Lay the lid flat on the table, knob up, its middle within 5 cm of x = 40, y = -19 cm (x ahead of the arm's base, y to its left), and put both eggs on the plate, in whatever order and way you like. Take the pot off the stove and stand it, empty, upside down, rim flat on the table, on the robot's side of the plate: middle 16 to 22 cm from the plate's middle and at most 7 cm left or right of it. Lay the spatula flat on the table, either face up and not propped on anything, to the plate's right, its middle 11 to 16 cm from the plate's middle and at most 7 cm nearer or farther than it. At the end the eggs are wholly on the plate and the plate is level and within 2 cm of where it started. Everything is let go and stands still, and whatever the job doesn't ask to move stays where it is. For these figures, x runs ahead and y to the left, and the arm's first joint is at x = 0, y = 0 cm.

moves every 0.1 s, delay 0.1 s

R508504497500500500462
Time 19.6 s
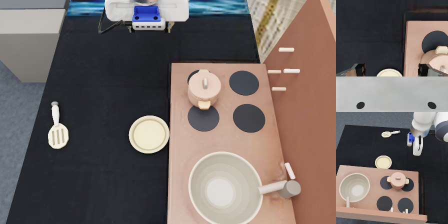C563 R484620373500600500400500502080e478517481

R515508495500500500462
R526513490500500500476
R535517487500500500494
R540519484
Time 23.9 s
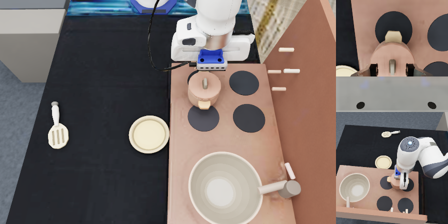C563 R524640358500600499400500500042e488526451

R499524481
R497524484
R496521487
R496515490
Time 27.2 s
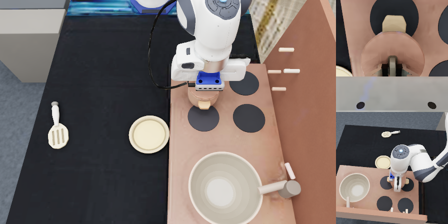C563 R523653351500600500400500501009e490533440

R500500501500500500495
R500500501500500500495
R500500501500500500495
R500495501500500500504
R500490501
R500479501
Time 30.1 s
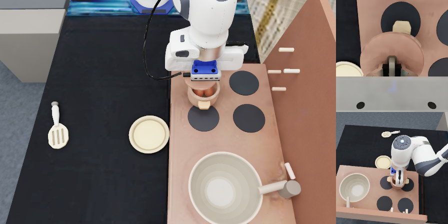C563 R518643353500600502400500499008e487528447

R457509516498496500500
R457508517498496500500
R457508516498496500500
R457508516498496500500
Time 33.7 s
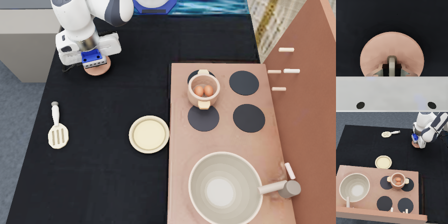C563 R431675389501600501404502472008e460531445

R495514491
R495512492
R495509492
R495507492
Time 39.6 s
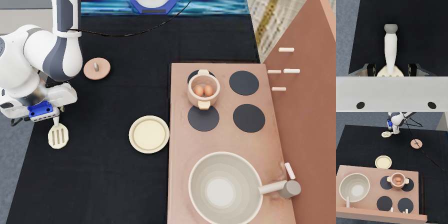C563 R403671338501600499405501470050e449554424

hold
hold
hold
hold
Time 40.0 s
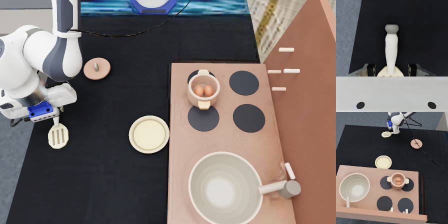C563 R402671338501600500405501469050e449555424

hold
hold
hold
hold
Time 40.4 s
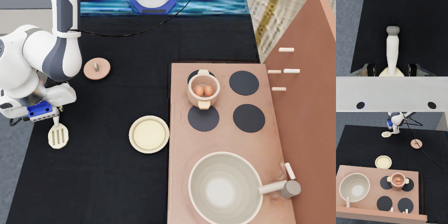C563 R402671338500600500405501470050e449555424

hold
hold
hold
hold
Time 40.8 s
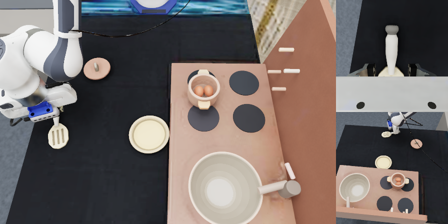C563 R402671338500600501404500470050e450555424

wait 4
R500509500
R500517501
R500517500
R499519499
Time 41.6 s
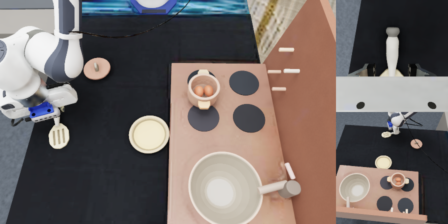C563 R402673338500600502404501470050e450555423

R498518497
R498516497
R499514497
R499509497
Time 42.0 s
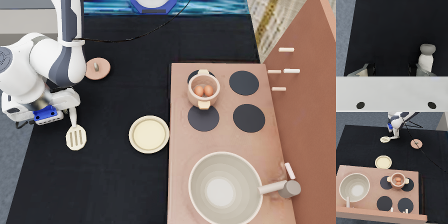C563 R402679339500600503404501470050e449559422

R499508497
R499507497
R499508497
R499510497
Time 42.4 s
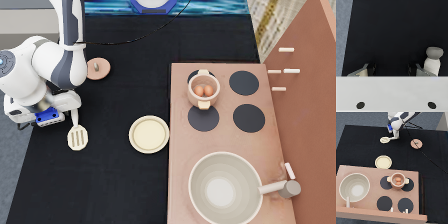C563 R402681339500600503405501470050e449560421

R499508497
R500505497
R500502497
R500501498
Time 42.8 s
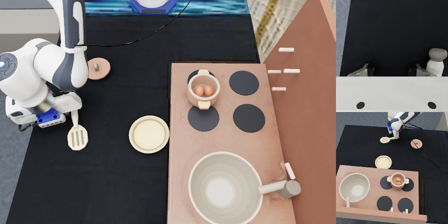C563 R402682339500600503405501470050e448561420

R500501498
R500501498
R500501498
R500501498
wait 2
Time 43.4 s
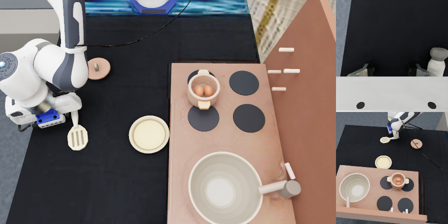C563 R402682338499600502405500470050e448562420

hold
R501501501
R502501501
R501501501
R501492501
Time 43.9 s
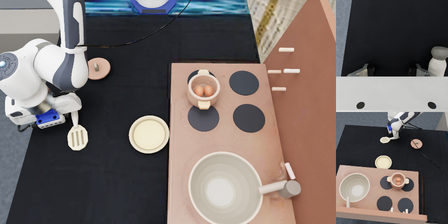C563 R402682338499600501405499470050e448561420

R501482501
R507471501
R514460501
R528464502500501499500
R540472505
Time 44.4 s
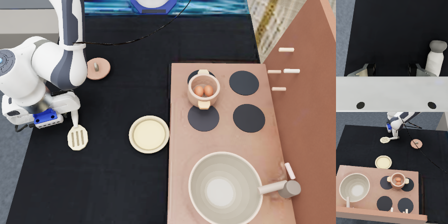C563 R402678336499600499405499470050e449560421

R546487507
R544498508503501499500
R534503508
R520508508
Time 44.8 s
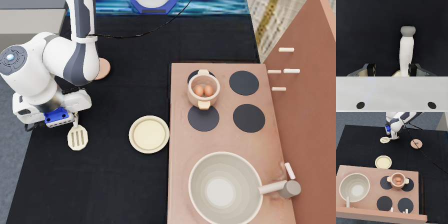C563 R414675335501600500404501471050e453555422

R509509507
R503509506
R501510504
R501510503
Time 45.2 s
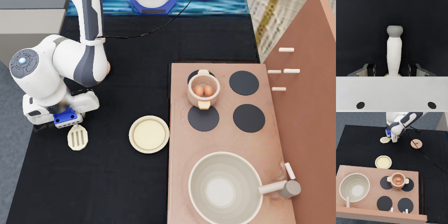C563 R418678336501600500404501471050e454556421

R501509502
R501508502
R500507501
R500505500
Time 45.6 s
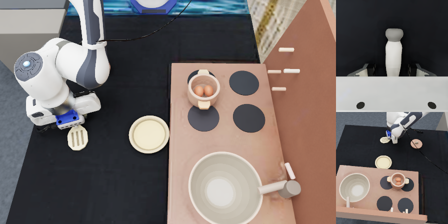C563 R418682337501600501404501471050e454557420

R500502500
hold
hold
hold
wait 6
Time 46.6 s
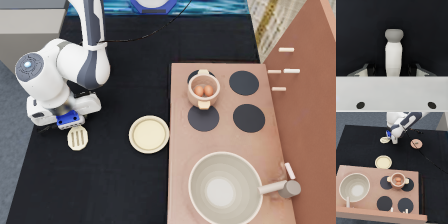C563 R418682337501600500404501472050e454558420

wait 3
R500501500500500501494
R500501500500500501494
R501501500500500501488
R501501500500500500488
R500501500500500500488
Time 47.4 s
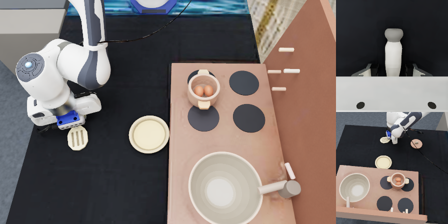C563 R418682336500600500404500472035e454558420

R499501501500501500488
R498500501500501500488
R497500502500500500488
R497500502500500500488
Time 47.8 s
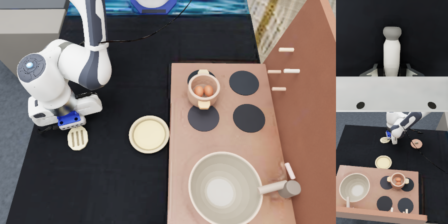C563 R419682336500600500404500472022e455558420

R497500502500500500488
R497500502500500500494
R497500502500500500494
R497496502500500500494
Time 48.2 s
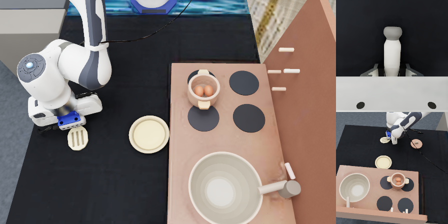C563 R419682336500600500404500472021e455558420

R497492502500500500504
R499482501
R501472501
R505467500
R509462499
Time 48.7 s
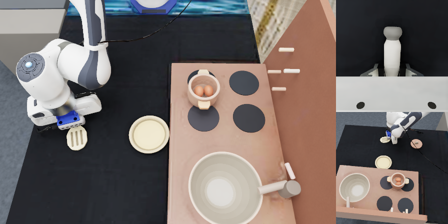C563 R418682336500600500404500472021e455557420

R509467501
R508474503
R505481505
R503485507
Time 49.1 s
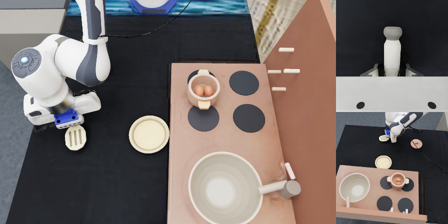C563 R420676334500600499404500472021e456555421

R503487507
R503486507
R503486506
R503486506
R503486506
R503486506
R503485506
R503485505
R502486505
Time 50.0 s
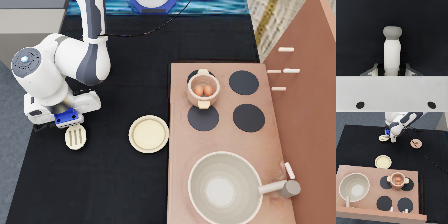C563 R420676335500600500404500472021e456554421

R502488505
R502489505
R502490505
R502490505
R502490504
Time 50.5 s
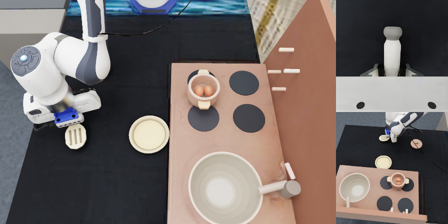C563 R420675335500600500404500472021e456554422

R502492503
R501496502
hold
hold
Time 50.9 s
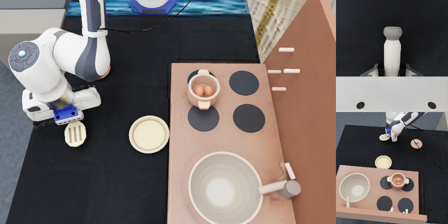C563 R420672336501600500404501472021e457552423

hold
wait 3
R508501497500501501500
R516501494500502501500
R528501491500504500500
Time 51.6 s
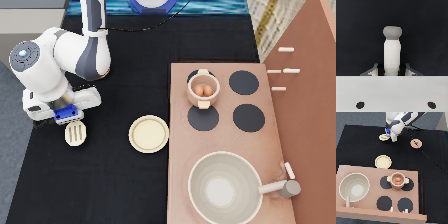C563 R422672336500600500404500473021e458551423

R535502489500504500500
R539502489500505500500
R539502489500505500500
R537505490500505500500
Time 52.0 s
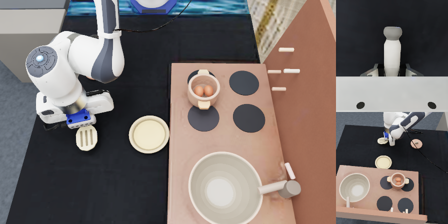C563 R432673333500600501403500477021e462551422

R532507491500505500500
R523508493500504500500
R513514494
R506518495
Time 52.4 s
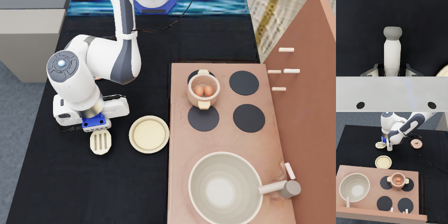C563 R443673330500600501402500482021e466552421

R501521496
R500521494
R500519493498501500500
R500517491
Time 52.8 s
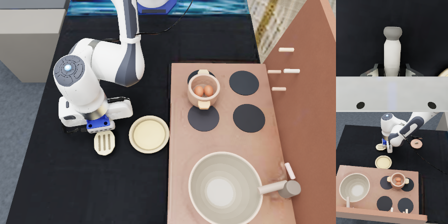C563 R444677331500600502402500482021e467553420

R500516491
R500516491
R500515490
R499512490
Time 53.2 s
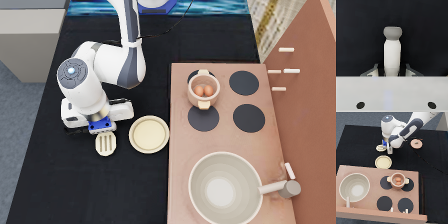C563 R444680332500600502402500483021e467555419

R499509489
R499507489
R499506490
R499506490
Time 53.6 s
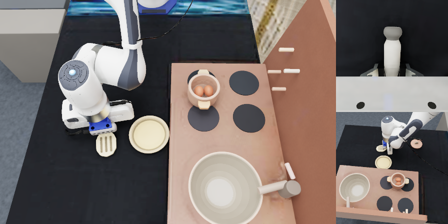C563 R444681331500600502402500482021e467556418

R500507491
R500507491
R500507491
R499507491
R499507491
R500506492
R500505493
R500504493
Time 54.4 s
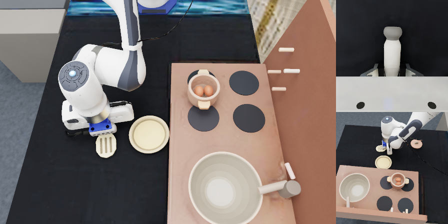C563 R444682331499600502402500482021e466556418

R500504494
R500504494
R500504494
R500504494
R500504494
R500504495
R500504496
R501502497
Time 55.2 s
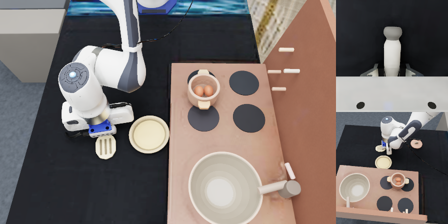C563 R444682329499600501402499482021e466557417

R501501499
hold
hold
hold
R501499500500501499540
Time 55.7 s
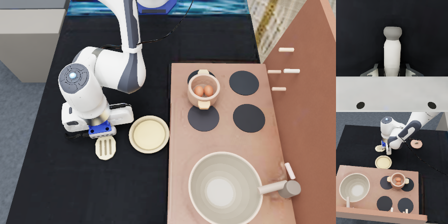C563 R444682329499600501402499482021e466558417

R501497500500501499540
R501488500500501499527
R501479501500501499508
R505465502
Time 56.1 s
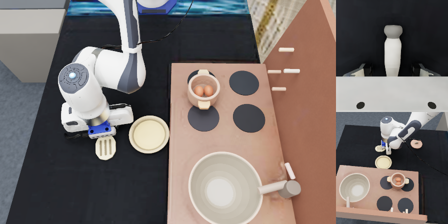C563 R444682328499600500401499483059e466557417

R508454505502501499500
R517449508505501499500
R525448511506502499500
R533455514508502500500
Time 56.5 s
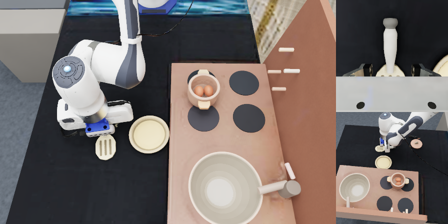C563 R447670326500600501401500485060e468552420

R538462516509502501500
R540469517509502502500
R539473517510502502500
R538475517510502503500
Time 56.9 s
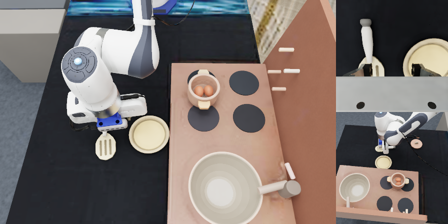C563 R459662327502600507401503487060e473547423

R536475516510502503500
R536476513510502504500
R536477512510502504500
R538480511510503504500
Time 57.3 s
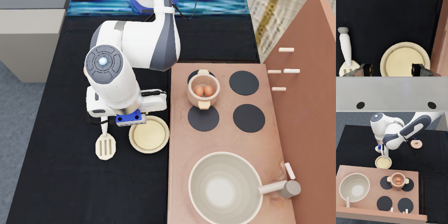C563 R472656330502599517400504491060e478545425

R539483510510503503500
R540486510510502503500
R541488509510502503500
R541492508510502502500
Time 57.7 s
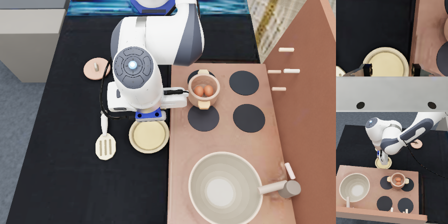C563 R487651333501596527400503495060e483545425

R542496506510503502500
R543500505511503502500
R544502505511503501500
R545503504511504501500
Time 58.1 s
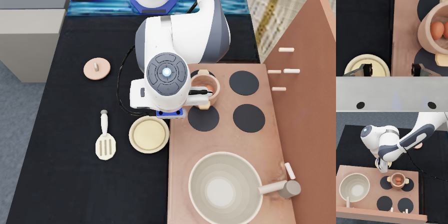C563 R501650335500593536400501498060e487548423

R543502503510504500500
R531501501508503500500
R526500501507503500500
R522499501506503499500
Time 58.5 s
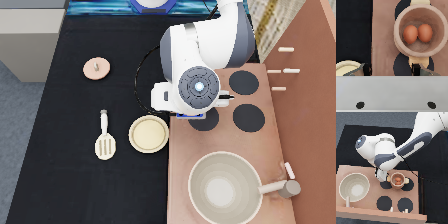C563 R512652336500590543400499501060e491553421

R521498502506503499500
R519498502505502499500
R516498501505501499500
R514498501504501499500
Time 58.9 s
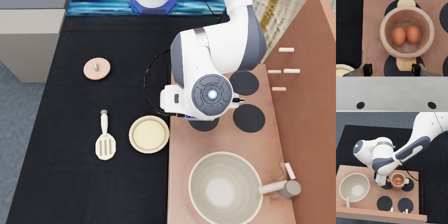C563 R517652337501589546400500502060e493555419

R512498501504502499500
R511498502504502499500
R511497502504502500500
R512497502504501500500
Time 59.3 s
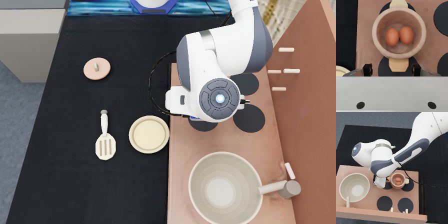C563 R520652337501588548400500504060e494557418

R509497502503501499500
R507498501
R503498501
R502497501
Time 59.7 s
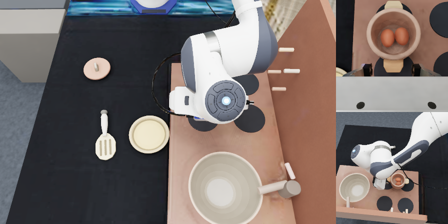C563 R522652337501587549400499504060e495558418

R502497501
R501497501
R501497502
R501497502
R501497502
R501497502
R501497502
R501497502
R501497501
R501498500
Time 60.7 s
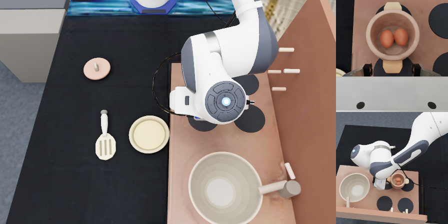C563 R523652337502587550400500504060e495558418

hold
hold
hold
hold
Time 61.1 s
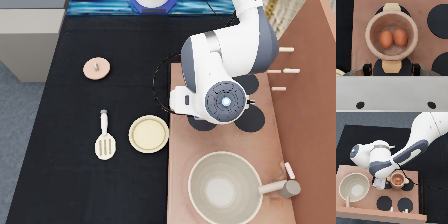C563 R523651337502587550400500504060e495559417

hold
hold
hold
hold
hold
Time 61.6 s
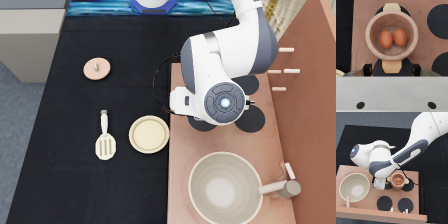C563 R523651337503586550400500504060e494559417

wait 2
R500508502
R499515503
R499515502
R499518502
R500517502
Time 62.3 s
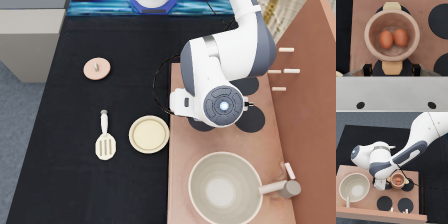C563 R523654338502586551400500504060e494560417

R500516502
R500514502
R500511502
R499510502
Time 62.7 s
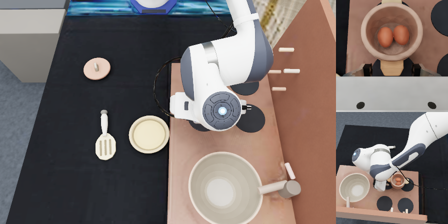C563 R523658338502586552400500505060e495562416

R499510503
R499511503
R499509503
R499507503
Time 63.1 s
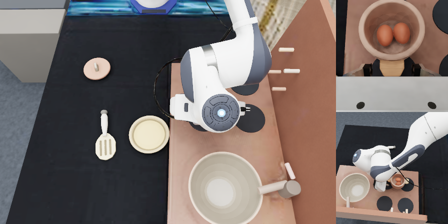C563 R523660338502586551400500505060e495563415

R500505503
R500503502
R499502502
R499502502
R499502502
R499502502
R499502502
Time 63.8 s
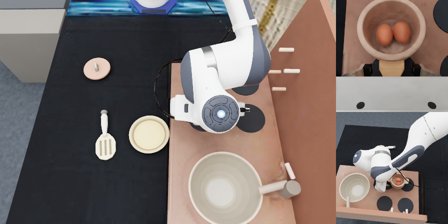C563 R523661338503586551400500505060e495563415

R499502503
R499500503
R499498503
R499497502
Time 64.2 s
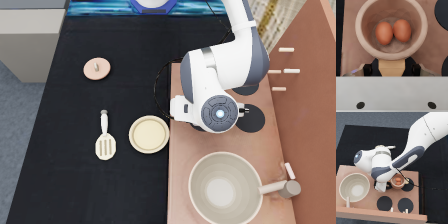C563 R523663338503586551400500505060e495563415

R499496502
R499496502
R499496502
R499496502
R499496502
R499496502
R499497502
R499498502
hold
